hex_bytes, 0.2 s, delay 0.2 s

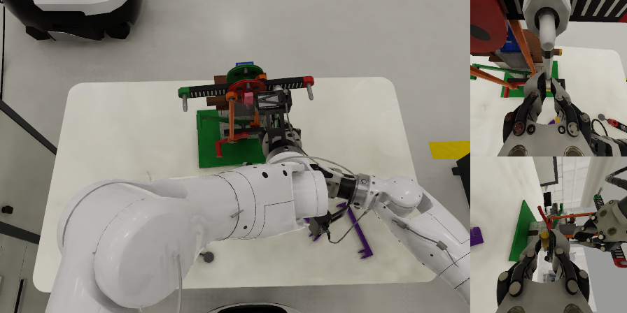R 131 768 284, -95 12 29, -5 -97 23, 13. L 92 685 378, -2 50 86, 100 -7 7, 9. Camera 897, 0 92 39, 100 0 0

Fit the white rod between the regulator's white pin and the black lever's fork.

7DA7E785E85F846709FFF800800800800800800FFF
